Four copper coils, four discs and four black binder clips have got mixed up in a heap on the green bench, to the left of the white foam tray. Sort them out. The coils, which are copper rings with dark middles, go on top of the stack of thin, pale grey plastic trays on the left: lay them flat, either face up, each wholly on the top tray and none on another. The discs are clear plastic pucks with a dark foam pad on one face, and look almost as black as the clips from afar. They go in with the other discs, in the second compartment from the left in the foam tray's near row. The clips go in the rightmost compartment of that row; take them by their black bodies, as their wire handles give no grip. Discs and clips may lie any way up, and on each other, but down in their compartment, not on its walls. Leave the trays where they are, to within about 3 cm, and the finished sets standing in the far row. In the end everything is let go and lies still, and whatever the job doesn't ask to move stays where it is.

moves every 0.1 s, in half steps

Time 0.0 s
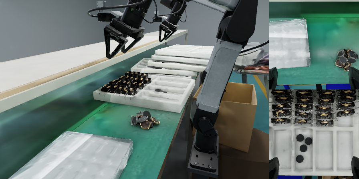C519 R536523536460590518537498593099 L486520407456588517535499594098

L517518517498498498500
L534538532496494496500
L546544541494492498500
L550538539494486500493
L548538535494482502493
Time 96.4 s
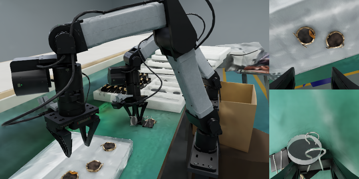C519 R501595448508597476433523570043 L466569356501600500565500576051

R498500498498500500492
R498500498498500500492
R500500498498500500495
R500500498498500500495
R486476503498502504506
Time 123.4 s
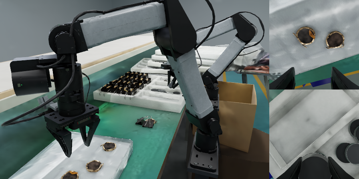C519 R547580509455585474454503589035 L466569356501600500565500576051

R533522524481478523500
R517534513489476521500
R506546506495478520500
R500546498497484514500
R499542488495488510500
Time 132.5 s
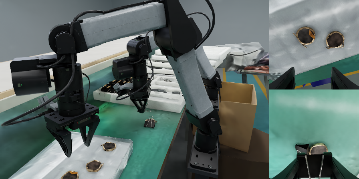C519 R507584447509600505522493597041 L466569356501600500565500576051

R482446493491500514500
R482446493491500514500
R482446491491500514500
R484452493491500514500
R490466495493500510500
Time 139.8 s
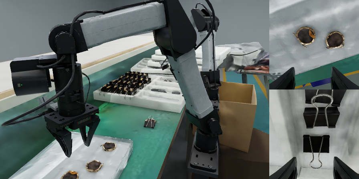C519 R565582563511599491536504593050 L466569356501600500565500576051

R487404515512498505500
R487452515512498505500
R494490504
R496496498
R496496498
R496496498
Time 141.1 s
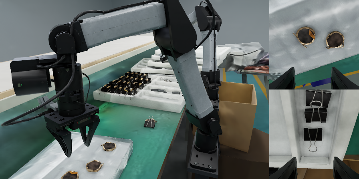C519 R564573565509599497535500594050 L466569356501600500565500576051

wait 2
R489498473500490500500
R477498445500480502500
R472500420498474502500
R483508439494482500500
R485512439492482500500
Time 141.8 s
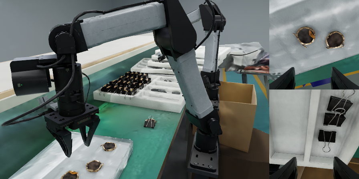C519 R559570556508600501522498597050 L466569356501600500565500576051

R484514427492480500500
R477512411492474500500
R486510435494482500500
R485512437492484500505
R482516427490484499505
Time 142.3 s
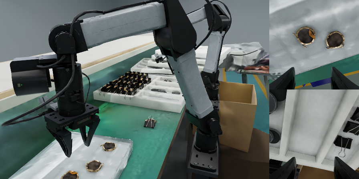C519 R554570543508600502504497600053 L466569356501600500565500576051

R475514410490478499500
R486512433490488499500
R486512433490488499500
R482514425490486499500
R477514411490480499500
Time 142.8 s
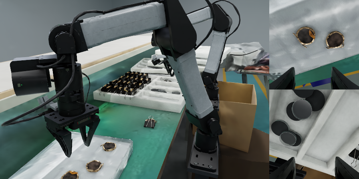C519 R548569529506600503487498599055 L466569356501600500565500576051

R488514433490490499500
R490514433490490497500
R486514425492486496500
R481514413490480495500
R489514437490490495500
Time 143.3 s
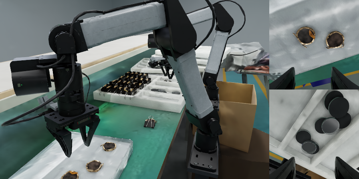C519 R543569515504600503471498596055 L466569356501600500565500576051

R489514439492490498506
R484512429492486498506
R477510415492480496500
R483510441492490496500
R477510441494490496500
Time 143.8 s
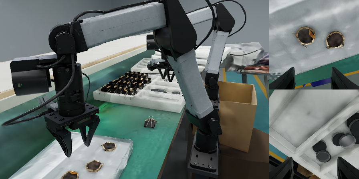C519 R539569502503600503457499590060 L466569356501600500565500576051

R474510432494486496500
R467510418494480496500
R475512443494488496500
R475512441494488496500
R470510432494486498500
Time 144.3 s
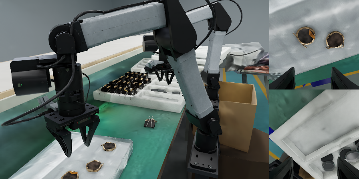C519 R535568490503600503444499583060 L466569356501600500565500576051

R465510416494480498500
R473512438496488496500
R473514438496486496506
R470512432496484496506
R467512418496478496500
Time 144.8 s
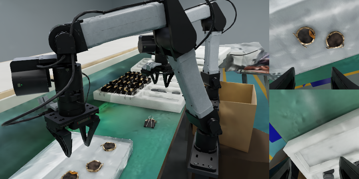C519 R528567475501600503431498573066 L466569356501600500565500576051

R477516441496486496500
R479516441498484494500
R476514433498480494500
R469516418498474494500
R481520445498482494500
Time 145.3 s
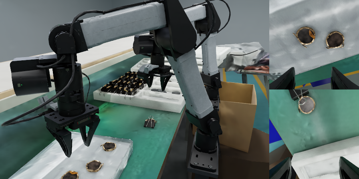C519 R523567461499600502422498562066 L466569356501600500565500576051

R481520445500482494500
R476516435500478494500
R468518420500472494500
R479524445500480492500
R482534455502482494506
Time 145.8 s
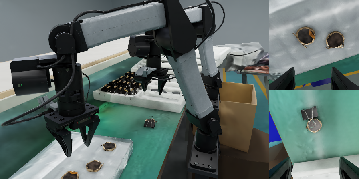C519 R518566449498600501414497550067 L466569356501600500565500576051

R484540459502482494506
R486544455502482494500
R488544463502484492500
R488540469502486494500
R489534477502490494500
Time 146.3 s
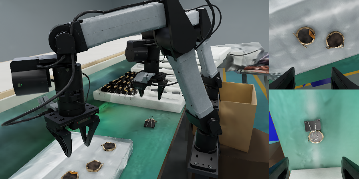C519 R516569442498600501409498542071 L466569356501600500565500576051

R495538486502492494500
R496542492502496494500
R498546496502498494500
R502552498504498492500
R506558502505498490500
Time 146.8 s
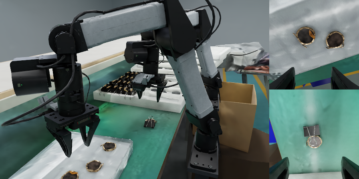C519 R514571440496600500408496539071 L466569356501600500565500576051

R508554502505498488500
R510550505507500488500
R508544504507500490500
R508544504505500490500
R508544504505500490500
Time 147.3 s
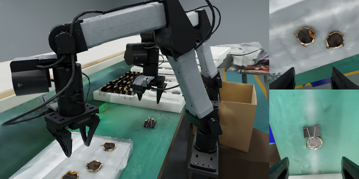C519 R514572440496600500408497539071 L466569356501600500565500576051

R508542502505500490500
R506532502505500490500
R504520500502500494500
R502508500
hold
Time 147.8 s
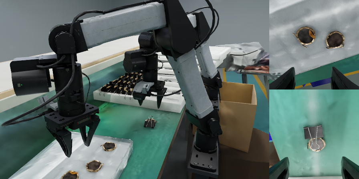C519 R515577441500600503408499539071 L466569356501600500565500576051

hold
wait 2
R500528494498492500495
R501558490498484502495
R507570490500480498492
R510572495502484496492
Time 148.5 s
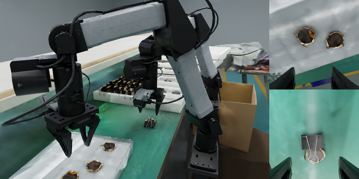C519 R514586439498600501406498533062 L466569356501600500565500576051

R508572496502490496495
R510562501502494496500
R510552503
R508538500
R506530498
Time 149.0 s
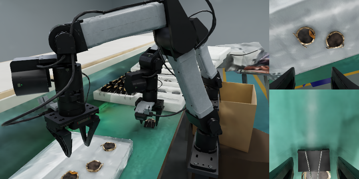C519 R515597439499600501405499530059 L466569356501600500565500576051

R504524498
R504520498
R506514502
R506508504502500496500
R508508504
R506508504
R506508504502500498495
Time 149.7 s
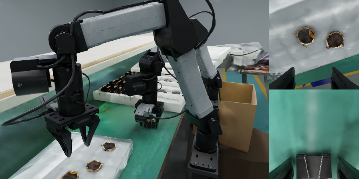C519 R515599439499600501405499530058 L466569356501600500565500576051

R506508504502500498495
R506508504502502496492
R506508504502500496492
R506508504502500498492
R506508504502500498492
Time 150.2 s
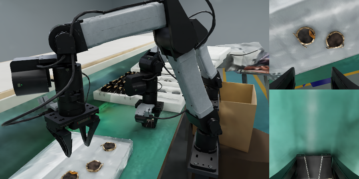C519 R515599439499600501405499530044 L466569356501600500565500576051

R506508504502500498492
R506508504502500498492
R506508504502500498492
R506508504502502498495
R506508504502502498495
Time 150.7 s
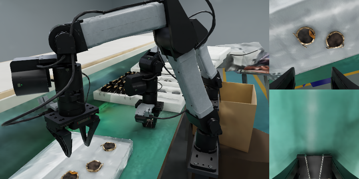C519 R515599439499600501405499530041 L466569356501600500565500576051

R496480498500500502506
R488454491496500506500
R486416491496500508500
R485380487493500510500
R481364485491500510500
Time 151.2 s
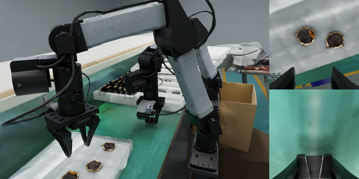C519 R518593441505600506405503530041 L466569356501600500565500576051

R483360487491500512500
R479390485489500513500
R477420483489500515500
R481442485489500515500
R483448487489500513500
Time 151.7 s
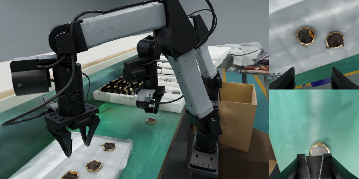C519 R517584441506600506405504530041 L466569356501600500565500576051

R483450489489502513500
R485448487491500514500
R485452489491500514500
R490464493493500510500
R494478496496500506500
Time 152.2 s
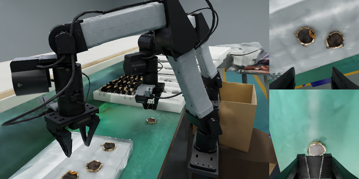C519 R516579440502600503405501530041 L466569356501600500565500576051

R494484496
R494484496
R496486498
R498492498
hold
